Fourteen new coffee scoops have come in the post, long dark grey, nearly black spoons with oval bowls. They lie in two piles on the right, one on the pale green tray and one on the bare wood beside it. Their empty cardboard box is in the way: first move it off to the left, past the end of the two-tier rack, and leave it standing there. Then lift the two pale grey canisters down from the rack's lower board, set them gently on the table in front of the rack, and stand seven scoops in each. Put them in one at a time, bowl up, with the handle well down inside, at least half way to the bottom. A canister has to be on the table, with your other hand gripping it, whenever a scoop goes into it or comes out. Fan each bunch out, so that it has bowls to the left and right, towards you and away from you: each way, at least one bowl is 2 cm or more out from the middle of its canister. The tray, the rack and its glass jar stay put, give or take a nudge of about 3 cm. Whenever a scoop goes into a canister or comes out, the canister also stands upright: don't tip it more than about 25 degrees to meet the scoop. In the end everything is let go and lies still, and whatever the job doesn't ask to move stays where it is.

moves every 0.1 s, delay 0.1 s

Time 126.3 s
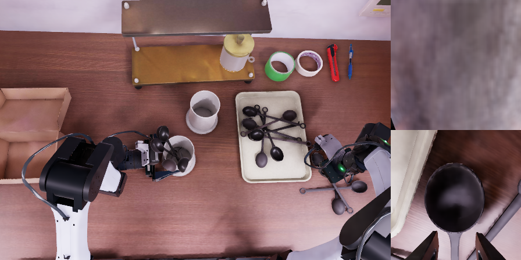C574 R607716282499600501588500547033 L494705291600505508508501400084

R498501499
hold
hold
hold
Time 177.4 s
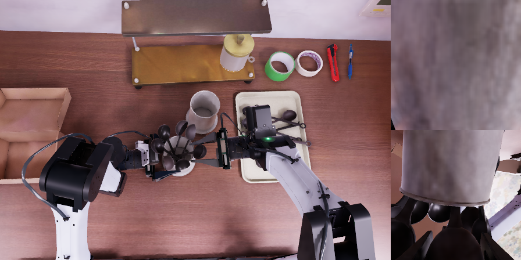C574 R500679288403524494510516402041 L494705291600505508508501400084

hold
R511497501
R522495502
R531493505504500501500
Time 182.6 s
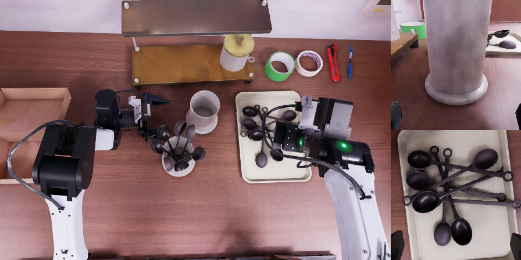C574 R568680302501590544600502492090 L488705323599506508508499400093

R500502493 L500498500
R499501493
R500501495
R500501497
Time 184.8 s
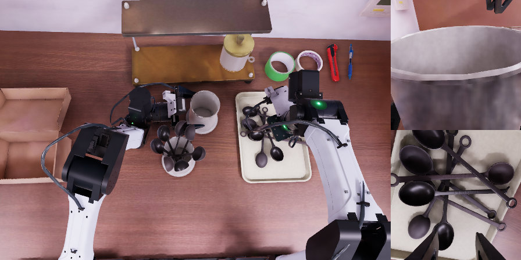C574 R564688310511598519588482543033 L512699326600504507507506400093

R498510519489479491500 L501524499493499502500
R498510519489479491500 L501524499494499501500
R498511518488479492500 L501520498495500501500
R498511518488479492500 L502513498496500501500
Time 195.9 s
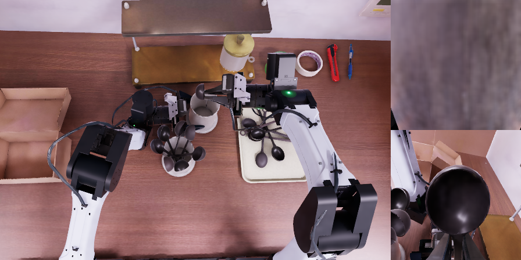C574 R507663320403524511504474597012 L512705326599506508508500400084

R496534493500499497490
R496532494501499497490
R496535494501499497490
R496534494
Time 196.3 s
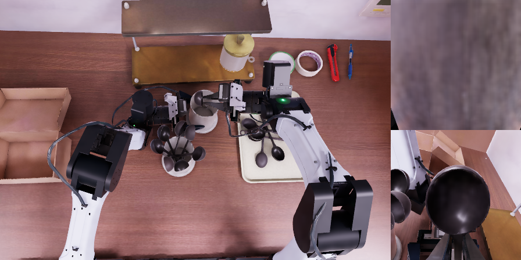C574 R507669320404526512504470595012 L512705326599506508508500400084

R496533494499499498490
R496532494
R496533494496499499490
R496532494496499499490
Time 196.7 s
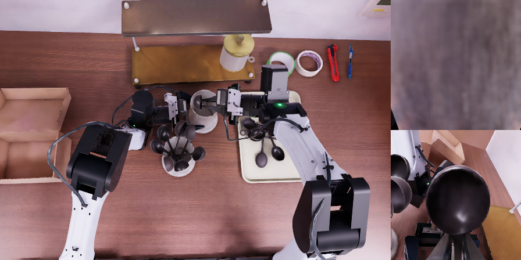C574 R507673320405527514504465594012 L512705326599506508508500400084

R496533494495499498490
R496533493495499498490
R497533494496499498490
R497530493495499499490
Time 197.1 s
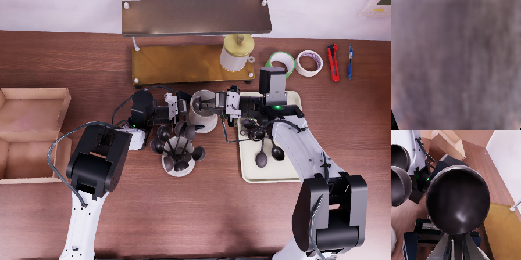C574 R506676320405528515504464593012 L512705326599506508508500400084

R497527493495499499490
R497524493494499500490
R497523494494499500490
R496522494494498500490
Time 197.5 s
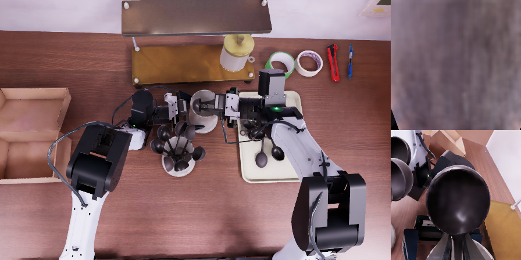C574 R507677320405528515504463593012 L512705326599506508508500400084

R497523494494498500490
R497519494495499500490
R498510495497499500490
R498502498
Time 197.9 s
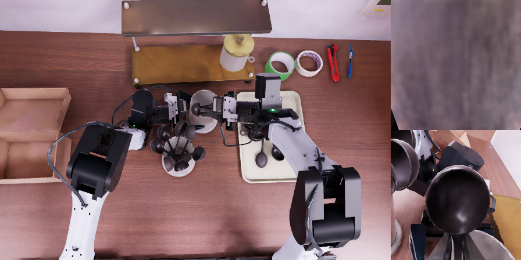C574 R506683318405529513503468595012 L512705326599506508508500400084

hold
hold
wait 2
R500499500500500500531
R500499500500500500531
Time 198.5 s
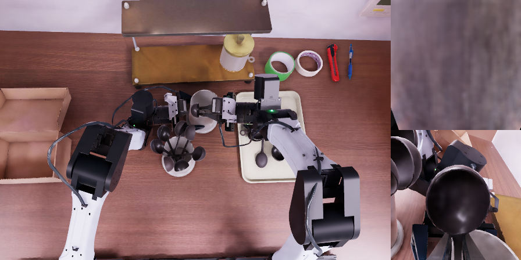C574 R506683318405529513503468595016 L512705326599506508508500400084

R500498500500500500521
hold
hold
hold
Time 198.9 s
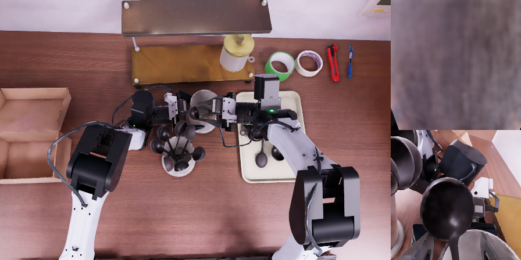C574 R506683318405529513503468595041 L512705326599506508508500400084

R510495500
R521492498
R530486501504500501500
R537481505508500501500
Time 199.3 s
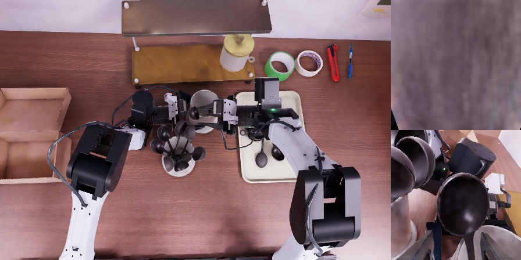C574 R508684315405531509502476597041 L512705326599506508508500400084

R541480506511500499500
R542482506513499497500
R538493507513499489500
R534504508513499482500
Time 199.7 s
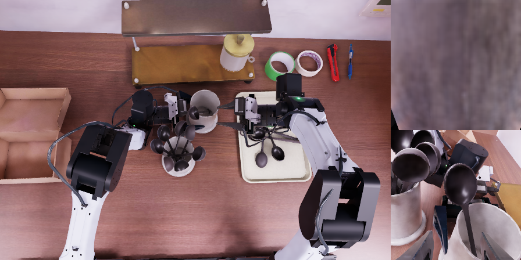C574 R520679314406532509502478598041 L512705326599506508508500400084

R531512508511499476500
R531516507508499473500
R534517507506500471493
R535517506505501470493
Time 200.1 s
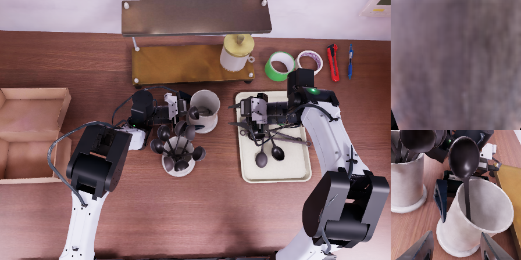C574 R527680314414550510495472596040 L512705326599506508508500400084

R536516505504501470487
R537514505503501470490
R538510505503501470494
R539509505504501470500
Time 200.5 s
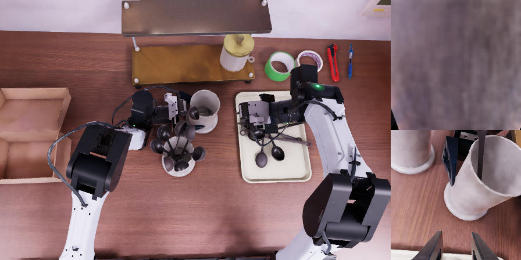C574 R536687314432573509486476596025 L512705326599506508508500400084

R539509504504501469500
R538507504503501469500
R539504504503500469500
R537502504504500469500
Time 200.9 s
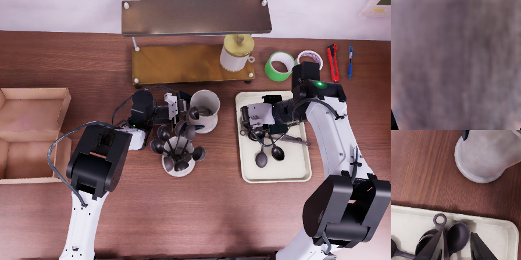C574 R546692314454589507480482596025 L512705326599506508508501400084

R536503504504499469500
R536502503503499469500
R537501503503499469500
R537500504504499470500
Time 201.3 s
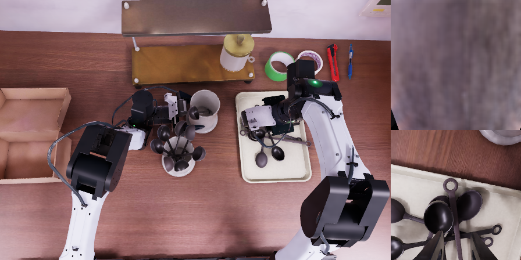C574 R553695313476597505475489596025 L512705326599506508508501400084

R530498504504500477500
R528498503503500479500
R526499501502500481500
R524500501502499481500
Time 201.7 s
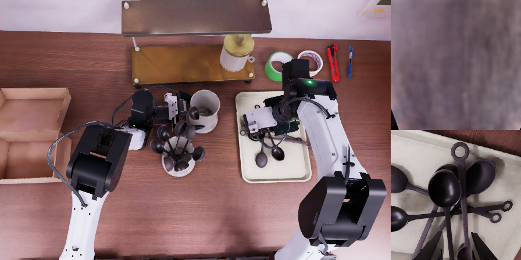C574 R560696314496600505472494596025 L512705326599506508508501400084

R521501500501499483500
R520501499500499485500
R519502499500500486500
R519503499500500486500
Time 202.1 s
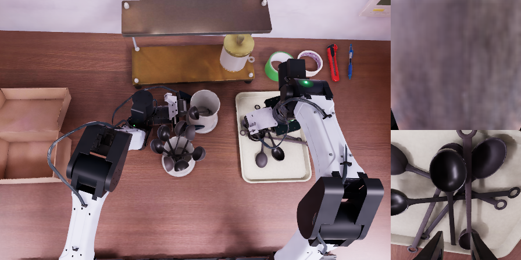C574 R564696314509599506470497595025 L512705326599506508508501400084

R518505498500500486500
R515504498500500488500
R512503498500500491500
R510502498500500493500
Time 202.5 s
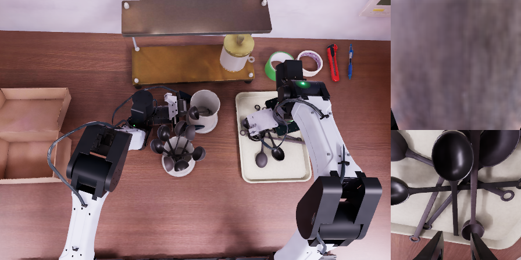C574 R566697314516598506469499595025 L512705326599506508508501400084

R509502498499500495500
R508501498500500495500
R507501499500500495500
R506501498500500496500
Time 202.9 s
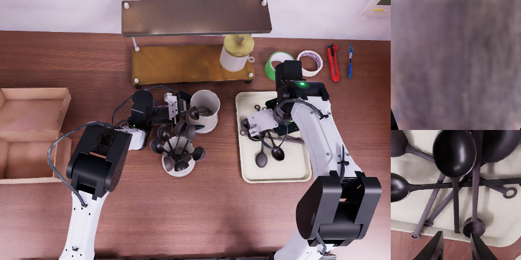C574 R567697314519598506469500595025 L512705326599506508508501400084

R504500499
R502499500
hold
hold
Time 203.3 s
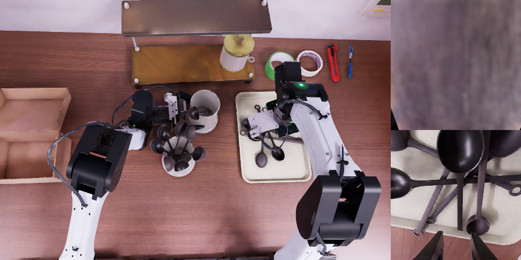C574 R568698314522597505469502595025 L512705326599506508508501400084

hold
hold
R499509500499500505500
R499518500497499510500
R499528498495499514500
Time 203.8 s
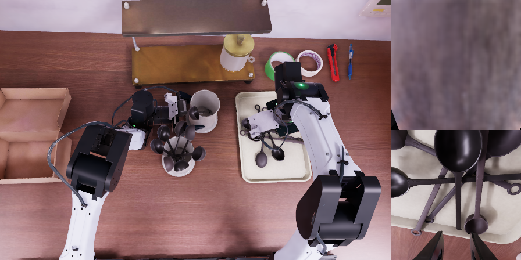C574 R568698315520598507468500595025 L512705326599506508508501400084

R499533496493499516500
R499529494493500513500
R497524495495500510500
R496521497497500507500
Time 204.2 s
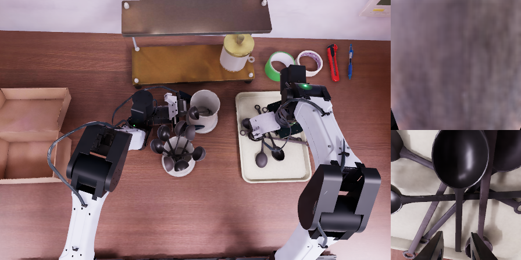C574 R568705314511599503467501595025 L512705326599506508508501400084

R498520497498500505500
R500520496497501504500
R501518495497501503500
R501517496497502503500
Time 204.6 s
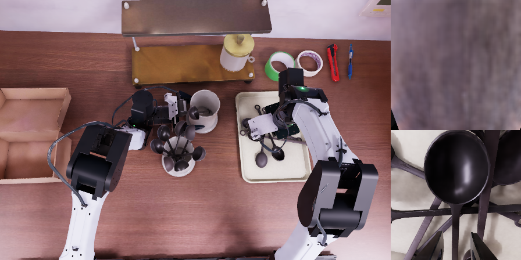C574 R567709314508600503466500594025 L512705326599506508508501400084

R501516496497502503500
R501515498497502503500
R501513499497502503500
R501511498498502503500
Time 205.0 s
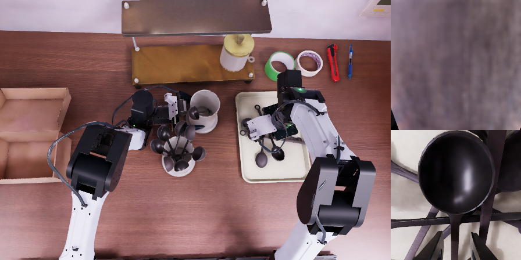C574 R567712314508600502466500594025 L512705326599506508508501400084

R501508499498502503500
R501506499499502503500
R501506498498502503500
R501506498498502503500
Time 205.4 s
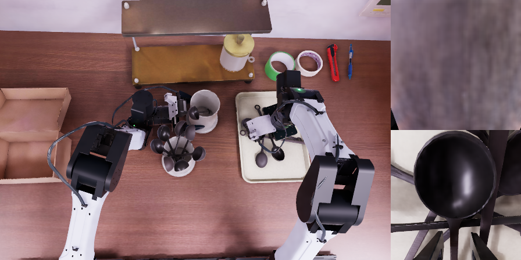C574 R567713315508600502466500594025 L512705326599506508508501400084

R501506498
R500503500
hold
hold
